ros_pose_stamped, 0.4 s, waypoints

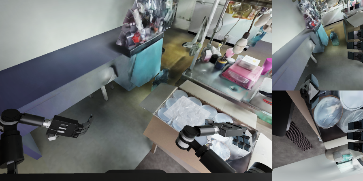R 324 -487 125, -57 7 -82, 33 93 -15, 114, tips -110 -42 144, -163 -175 130, -135 -194 130, -108 -213 122. L 476 409 147, 90 29 -34, 30 -95 -2, 114, tips -111 41 144, -161 175 129, -136 196 130, -109 215 121. Base. Camera 39 0 878, 69 0 -72, 0 -100 0
right_pose: {position: {x: 0.3244, y: -0.4871, z: 0.1248}, orientation: {x: -0.184, y: -0.936, z: 0.022, w: 0.300}}
right_gripper: {position: 0.1140}
right_thumb: {thumb_x: -0.1102, thumb_y: -0.0416, thumb_z: 0.1440}
right_index: {index_x: -0.1626, index_y: -0.1748, index_z: 0.1301}
right_middle: {middle_x: -0.1351, middle_y: -0.1941, middle_z: 0.1298}
right_ring: {ring_x: -0.1083, ring_y: -0.2126, ring_z: 0.1216}
left_pose: {position: {x: 0.4760, y: 0.4088, z: 0.1468}, orientation: {x: -0.808, y: -0.121, z: -0.568, w: 0.096}}
left_gripper: {position: 0.1140}
left_thumb: {thumb_x: -0.1115, thumb_y: 0.0414, thumb_z: 0.1441}
left_index: {index_x: -0.1614, index_y: 0.1748, index_z: 0.1294}
left_middle: {middle_x: -0.1357, middle_y: 0.1963, middle_z: 0.1296}
left_ring: {ring_x: -0.1092, ring_y: 0.2154, ring_z: 0.1213}
base: {forward: 0.0000, left: 0.0000, turn_left: 0.000}

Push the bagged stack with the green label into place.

right_pose: {position: {x: 0.3349, y: -0.4994, z: 0.1772}, orientation: {x: -0.100, y: -0.969, z: 0.031, w: 0.222}}
right_gripper: {position: 0.1137}
right_thumb: {thumb_x: -0.1100, thumb_y: -0.0418, thumb_z: 0.1439}
right_index: {index_x: -0.1626, index_y: -0.1748, index_z: 0.1300}
right_middle: {middle_x: -0.1349, middle_y: -0.1939, middle_z: 0.1299}
right_ring: {ring_x: -0.1081, ring_y: -0.2124, ring_z: 0.1217}
left_pose: {position: {x: 0.4760, y: 0.4088, z: 0.1469}, orientation: {x: -0.808, y: -0.121, z: -0.569, w: 0.095}}
left_middle: {middle_x: -0.1353, middle_y: 0.1959, middle_z: 0.1298}
left_ring: {ring_x: -0.1087, ring_y: 0.2149, ring_z: 0.1217}
